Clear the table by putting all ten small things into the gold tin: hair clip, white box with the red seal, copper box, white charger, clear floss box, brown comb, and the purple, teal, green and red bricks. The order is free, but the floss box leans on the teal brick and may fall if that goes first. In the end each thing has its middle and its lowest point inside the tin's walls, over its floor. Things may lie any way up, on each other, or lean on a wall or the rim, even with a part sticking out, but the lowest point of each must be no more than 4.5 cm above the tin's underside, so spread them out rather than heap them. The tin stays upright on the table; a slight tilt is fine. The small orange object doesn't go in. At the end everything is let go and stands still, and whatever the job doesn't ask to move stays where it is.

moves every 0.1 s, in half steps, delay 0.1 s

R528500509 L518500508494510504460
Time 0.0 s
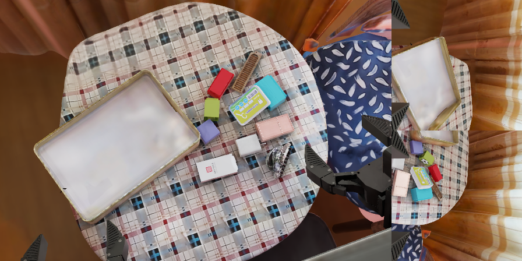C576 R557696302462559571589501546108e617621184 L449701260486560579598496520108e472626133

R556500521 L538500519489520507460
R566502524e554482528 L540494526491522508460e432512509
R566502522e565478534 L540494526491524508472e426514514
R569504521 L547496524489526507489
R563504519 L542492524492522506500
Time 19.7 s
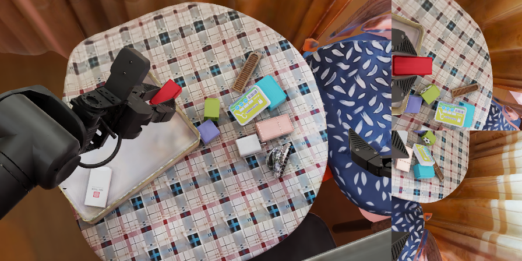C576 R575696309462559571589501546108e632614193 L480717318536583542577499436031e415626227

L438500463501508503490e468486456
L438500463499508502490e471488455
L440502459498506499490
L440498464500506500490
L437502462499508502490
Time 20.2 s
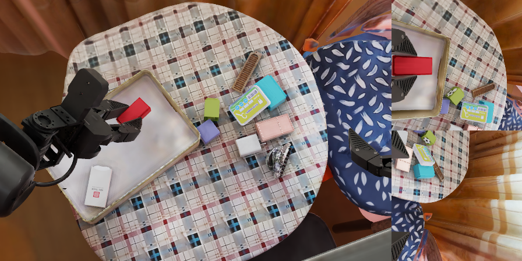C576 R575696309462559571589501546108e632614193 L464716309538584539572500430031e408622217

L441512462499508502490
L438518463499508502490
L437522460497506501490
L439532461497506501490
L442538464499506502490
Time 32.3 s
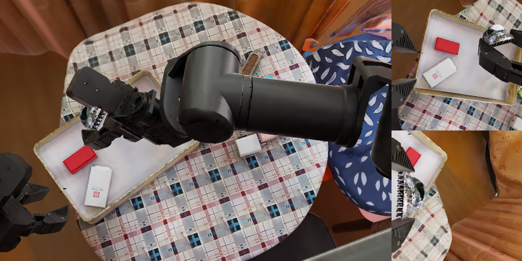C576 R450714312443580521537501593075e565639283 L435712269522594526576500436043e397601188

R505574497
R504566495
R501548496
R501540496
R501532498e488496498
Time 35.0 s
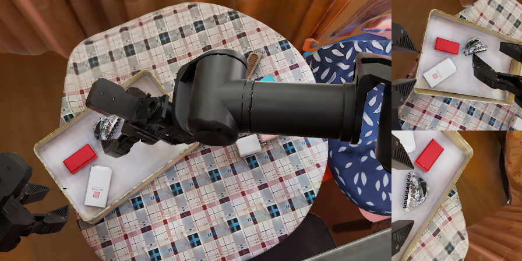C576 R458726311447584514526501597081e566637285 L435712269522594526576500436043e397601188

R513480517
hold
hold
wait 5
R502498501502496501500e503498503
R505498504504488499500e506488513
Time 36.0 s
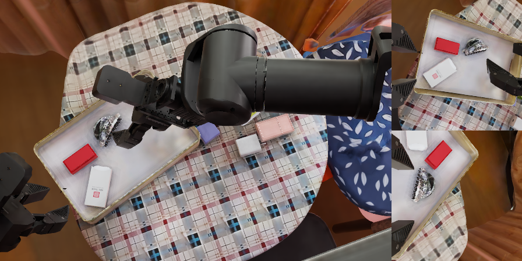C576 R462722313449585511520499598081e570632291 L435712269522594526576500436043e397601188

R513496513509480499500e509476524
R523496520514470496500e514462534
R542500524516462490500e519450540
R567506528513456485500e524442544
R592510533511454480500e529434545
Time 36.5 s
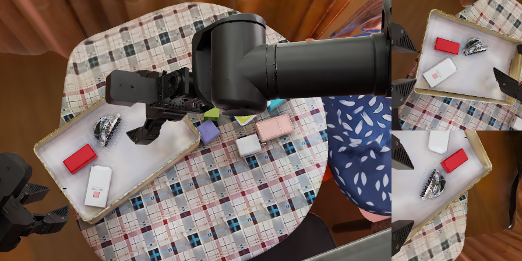C576 R470722316451587503490491599081e575622299 L435712269522594526576500436043e397601188

R622516538511454474500e534428543
R643514539507456471500e538426538
R660512540502460467500e540428532
R670506539501466465500e540430526
R663500535499472466500e538438519
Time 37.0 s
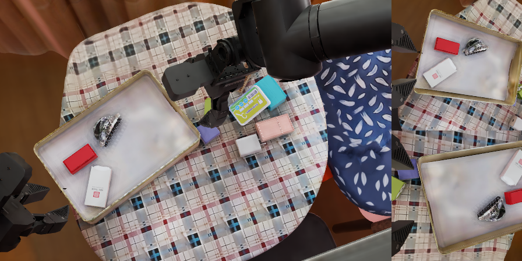C576 R502726322474596491454496589081e583608307 L435712269522594526576500436043e397601188

R643494526497478472500e532448513
R611492522499486479500e525460508
R569492514498492487500e516476503
R525496506e506490502
R505498504
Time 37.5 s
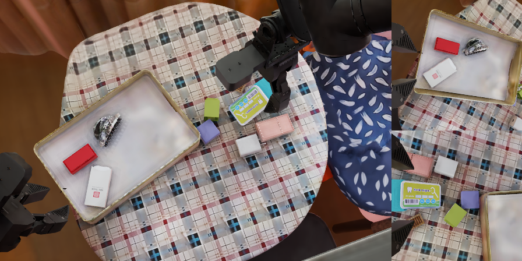C576 R530725326495599485442509581081e589597309 L435712269522594526576500436043e397601188

R499500504
hold
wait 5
R499514497500500500492
R497528497500500500492
R498538493500500500493
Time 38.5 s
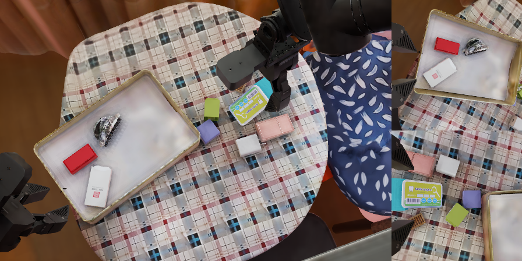C576 R530726327495599486442509581078e589598309 L435712269522594526576500436043e397601188

R498534493
R500530494
R499524496
R499518497
R499516497
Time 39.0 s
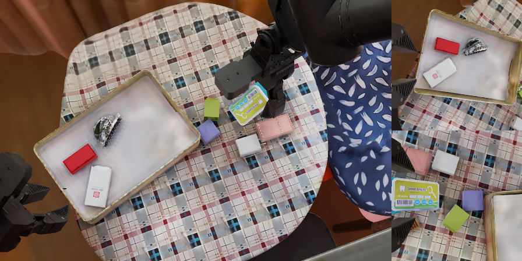C576 R530734325495599486442509581074e586603308 L435712269522594526576500436043e397601188

R498516499
R499516497
R499516497
R499510497
hold
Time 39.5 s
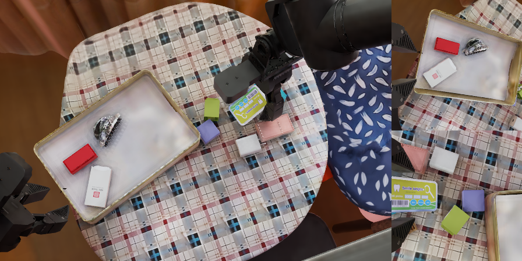C576 R530737325495599486442509581074e584606308 L435712269522594526576500436043e397601188

hold
hold
hold
R500500500500500500460
R500500500500500500460
R500500500500500500460
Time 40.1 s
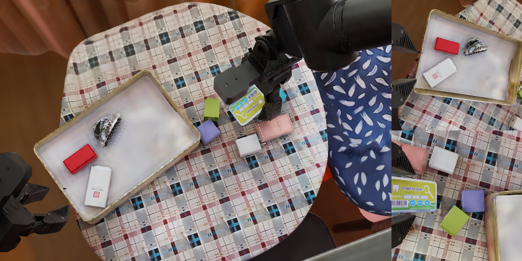C576 R530737325495599486442509581059e584606307 L435712269522594526576500436043e397601188

R500500500500500500460
R500500500500500500460
R500500500500500500460
R491468495
R480434489
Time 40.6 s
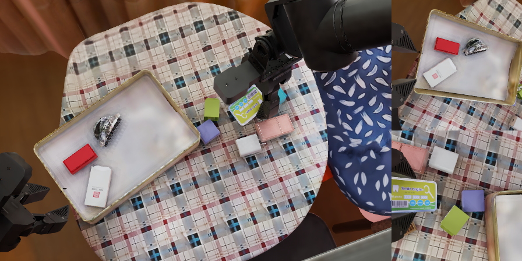C576 R530737324495599486442509581053e584605308 L435712269522594526576500436043e397601188

R447416476501504503490
R425416467501510504490
R444448473501506504490
R477480493
hold
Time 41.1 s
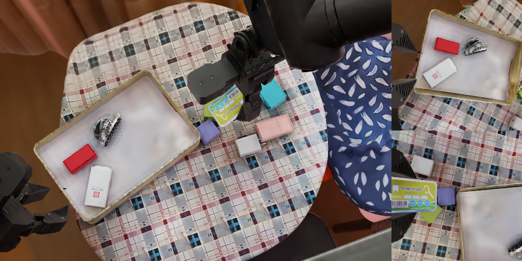C576 R518721319493599487446507584053e584597310 L435712269522594526576500436043e397601188

hold
hold
hold
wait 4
R484486492501516504490
R468472483502532507490
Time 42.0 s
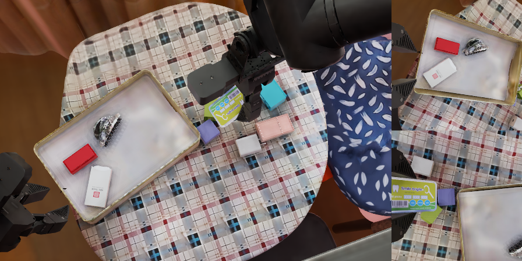C576 R518721319493599487448507585053e584597310 L435712269522594526576500436043e397601188

R452472474503536509490
R449482470503538511490
R447492468503538511490
R447496470501538511490
R444498467501536511490
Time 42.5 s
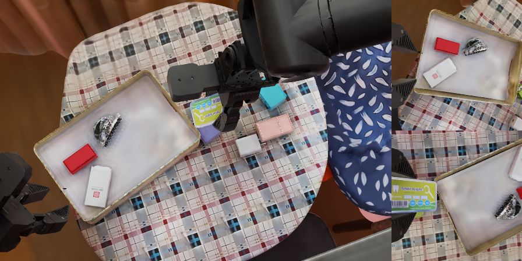C576 R508716314481598496480500598053e585602309 L435712269522594526576500436043e397601188

R443500469503538511490
R445500467501538511490
R448502466501538511490
R445502467501538511490
R446504465501538511490
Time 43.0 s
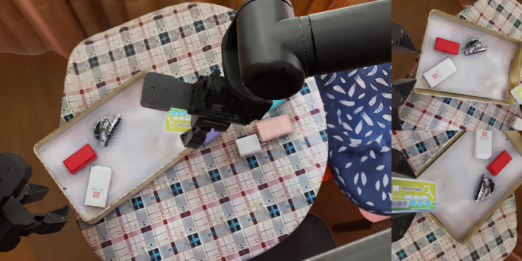C576 R493716307473596509519496598053e582615303 L435712269522594526576500436043e397601188

R445504467501538511490
R448506466501538511490
R448510466501538511490
R449516464501538511490
R452522467501538509490
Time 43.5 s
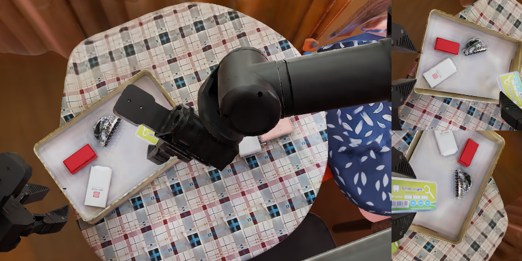C576 R481717301469593522549496587053e577627296 L435712269522594526576500436043e397601188

R454526466501538509490
R456532469501538511490
R459538470501540511490
R470544475500528506490
R478544478499514504490
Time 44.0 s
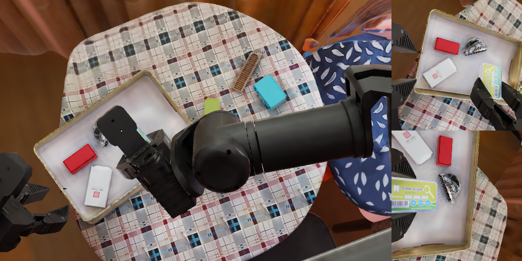C576 R470725295471589535577500564053e568639283 L435712269522594526576500436043e397601188

R487534489499508502490
R494528494
R497526497
R498524499
R499520497
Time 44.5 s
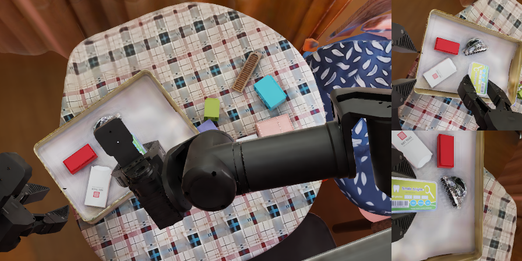C576 R468732294472589536579501561053e564642278 L435712269522594526576500436043e397601188

R499516497
R499516497
R498516499
R498516499
R499508497
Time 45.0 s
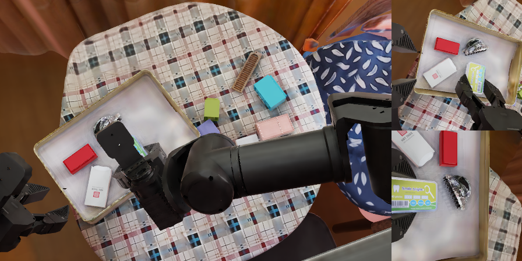C576 R468735294472589536579501561053e563643277 L435712269522594526576500436043e397601188

R499502497
hold
hold
hold
R498498499502500501514
R498496499500500500513
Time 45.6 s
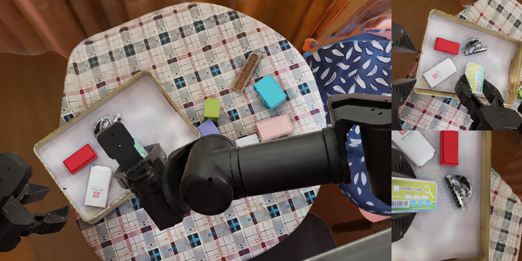C576 R468736294472589536579500561053e564643277 L435712269522594526576500436043e397601188

R508468501500500500511
R517438506500500500505
R546424528
R570424542
R587430550
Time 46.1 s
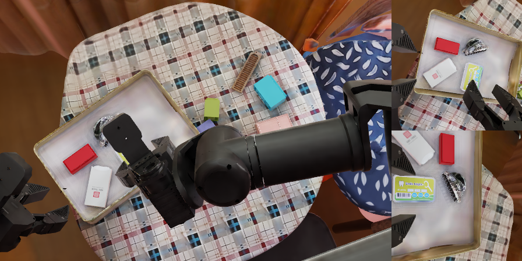C576 R477723297472589536579500561064e573640282 L435712269522594526576500436043e397601188

R587434548
R553462530
R518486514
hold
hold
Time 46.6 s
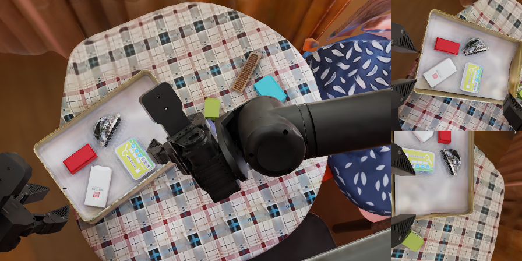C576 R488715302471589536579501561064e587636288 L435712269522594526576500436043e397601188

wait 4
R511506510500502500500e511502497
R544522531499506504500e545500492
R591542557498508506500e585496484
R639554577499510502500e616486475
R670554583500508500500e626474468
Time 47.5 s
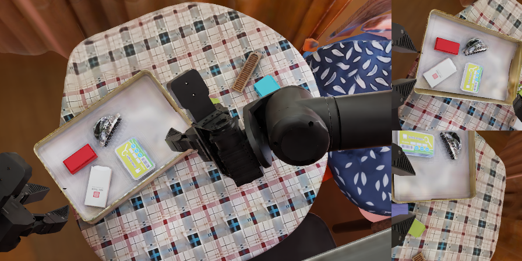C576 R499720311470588536581504559064e598634286 L435712269522594526576500436043e397601188

R684544580501506498500e625460465
R682530568502504494500e610452467
R650516549504500493500e585454473
R599508526502498494500e552468481
R540502507e521486492
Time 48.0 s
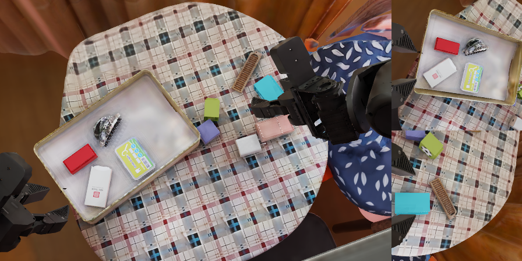C576 R539727328473588538582501557064e624625279 L435712269522594526576500436043e397601188

R508500501
hold
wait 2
R494514504
R490524511
R489530513
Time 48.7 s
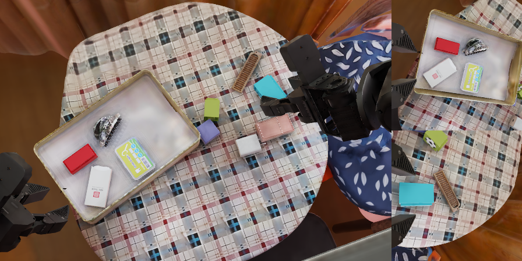C576 R541730329473588538582501557064e625625278 L435712269522594526576500436043e397601188

R489528513
R492524510
R493518508
R493516508
R493514508
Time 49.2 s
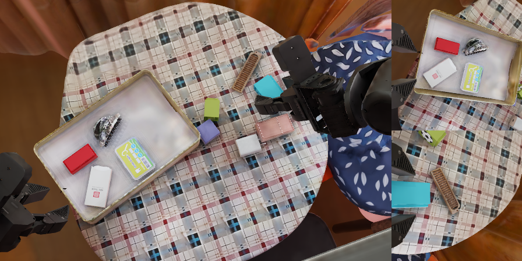C576 R540735332473589538582500557064e621628279 L435712269522594526576500436043e397601188

R494514506
R494514506
R496512505
R497506503
hold
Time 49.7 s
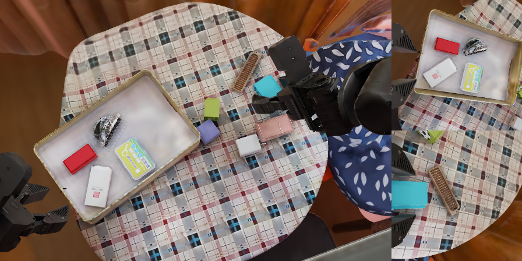C576 R539738333473589538582501557064e619630279 L435712269522594526576500436043e397601188

hold
hold
hold
R499500502502500501460
R499500502500500500460
R501502498500500500460
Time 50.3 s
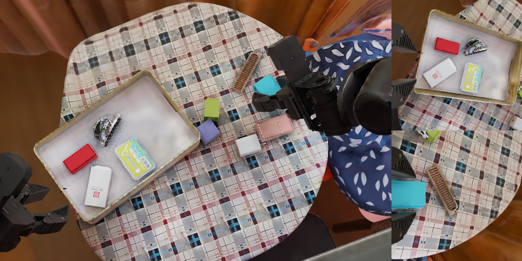C576 R538738333473588539582500557051e618630279 L435712269522594526576500436043e397601188

R501502496500500500460
R501502496500500500460
R503502497498500499460
R497476495
R490450492
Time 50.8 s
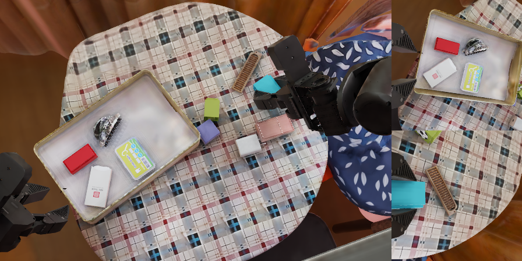C576 R538737333473588538582500557045e618630279 L435712269522594526576500436043e397601188

R456426486502490501490
R430416475501480503490
R411416464501476504490
R409420468501478503490
R442452479501488503490
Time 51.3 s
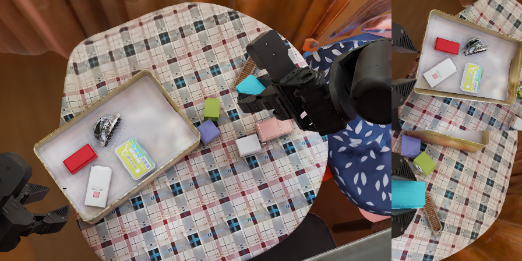C576 R525720326468589534574500567045e618626283 L435712269522594526576500436043e397601188

R476480496
hold
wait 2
R475500487500494500490
R447500476500488500490
R430498469499486502490
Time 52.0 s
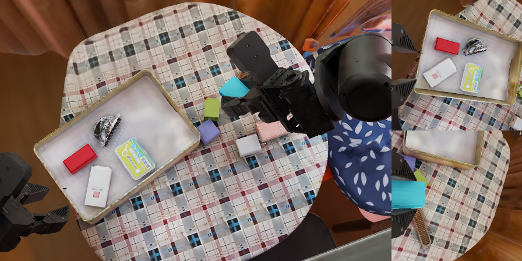C576 R517716323465588532570501572045e614627285 L435712269522594526576500436043e397601188

R429498472499486502490
R432500471500486500490
R432498471500486500490
R432498471499488502490
R431498473499488502490
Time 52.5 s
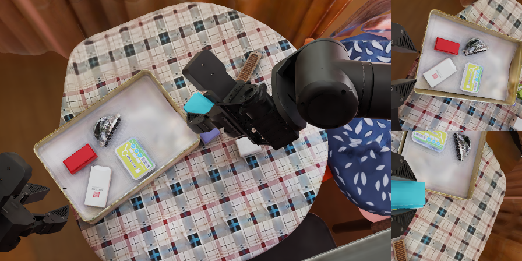C576 R500716315461588528560502580045e602632287 L435712269522594526576500436043e397601188

R432500471499486502490
R430498471501486503490
R432500469502486501490
R431500467500486500490
R432506471499486502490
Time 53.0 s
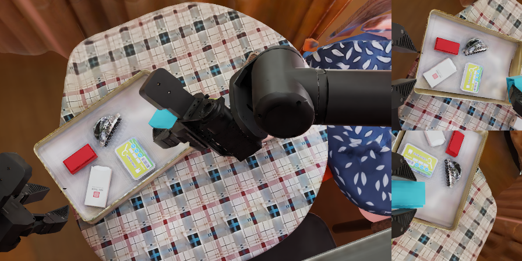C576 R483716308457587523551502586045e589635288 L435712269522594526576500436043e397601188

R432510471499486502490
R438516471500486500490
R443520475500488500490
R458526482500490500490
R467524485500492500490
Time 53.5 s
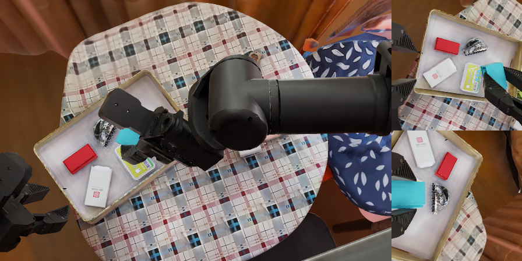C576 R467720301454587518540503591045e575636288 L435712269522594526576500436043e397601188

R482514492
R489514496
R492520498
R495522496
R496520494
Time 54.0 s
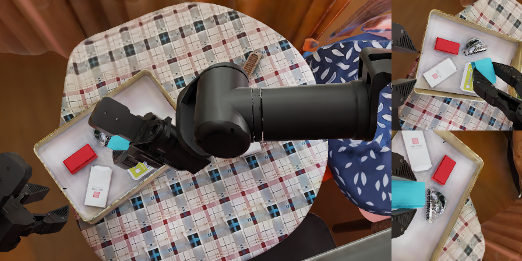C576 R463725300454587517538502592045e570637287 L435712269522594526576500436043e397601188

R497516497498498499490
R496514494
R495514496
R495514496
R499510497
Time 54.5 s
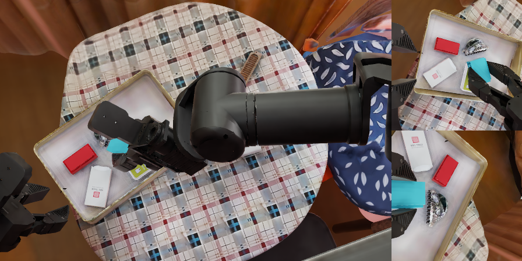C576 R462728299454587516537503593045e568637286 L435712269522594526576500436043e397601188

R499504497
hold
hold
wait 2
R501498498500498500514
R501496498500500500508
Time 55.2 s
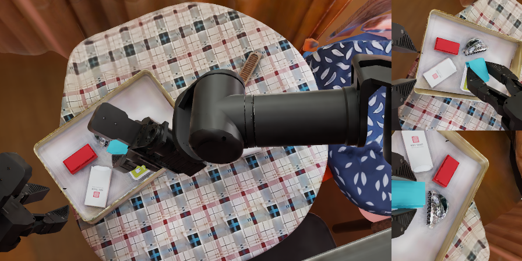C576 R462729299454587516537503593045e568637286 L435712269522594526576500436043e397601188

R512460508503490497506
R526426517504482495500
R548416545507472492500
R569428560506466489500
R550460548507480492500
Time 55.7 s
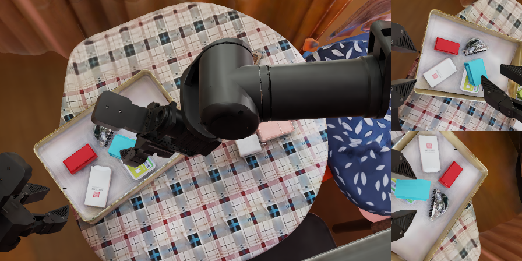C576 R471716304457590508518500598051e573630293 L435712269522594526576500436043e397601188

R515484524505496497500
R502500494
hold
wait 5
R498502506502498501500e499498502
R496506520505496504500e501494504
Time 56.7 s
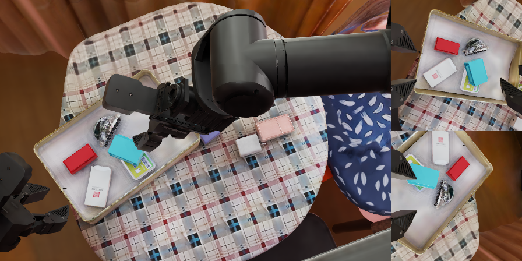C576 R473714307458590509516498599051e576625298 L435712269522594526576500436043e397601188

R493510542509494505500e502490507
R494514563513490506500e503486509
R494514576516484508500e504482512
R501516580519476506500e506478515
R510516579522466503500e508476515
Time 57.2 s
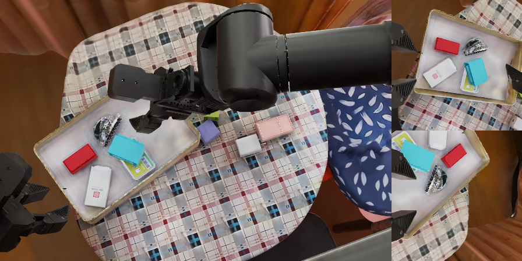C576 R470717320449585512502487599051e577621300 L435712269522594526576500436043e397601188

R524518573523458499500e510474516
R543522562522450490500e510472516
R569530554521444482500e510470516
R592534547519440473500e510470516
R623542542518440464500e512470514
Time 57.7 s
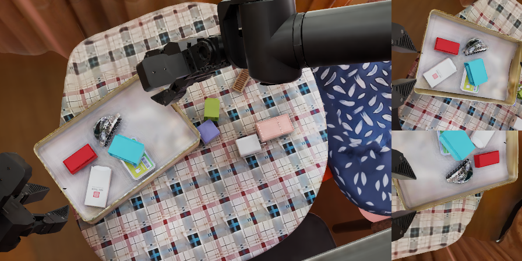C576 R482723332454589502453474584051e579615304 L435712269522594526576500436044e397601188

R642542541516442459500e513472513
R654536542513448454500e511474512
R652526544511458453500e510478509
R636514541509466459500e508482507
R609508534506474468500e506486506
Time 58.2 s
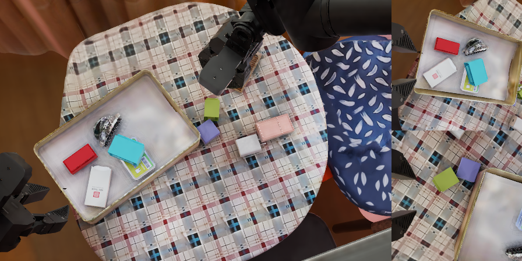C576 R518731340492600499415493552051e581610306 L435712269522594526576500436044e397601188

R568502524504486482500e503490503
R529500514502496492500e502496501
R508498507
R503498505
R501500503
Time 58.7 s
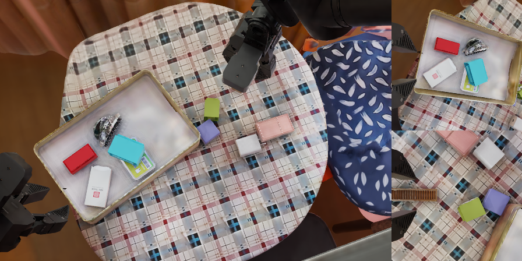C576 R526731343500600500411500547051e582608307 L435712269522594526576500436044e397601188

R501500503
R501498504
R501498503
R501500503
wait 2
R501498504
R501498504
R501500503
hold
R501510503500500500493
R502520501500502500493
R501528498500502500495
R499526497
R498522499
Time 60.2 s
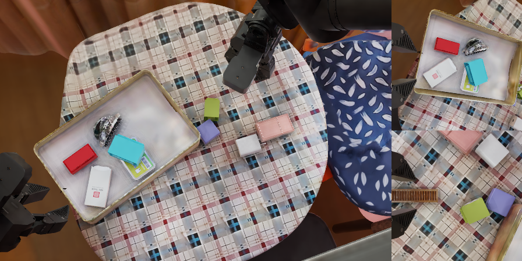C576 R527736344500600500412500547046e580611306 L435712269522594526576500436044e397601188

R498518499
R498516499
R498516499
R498516499
R498514499
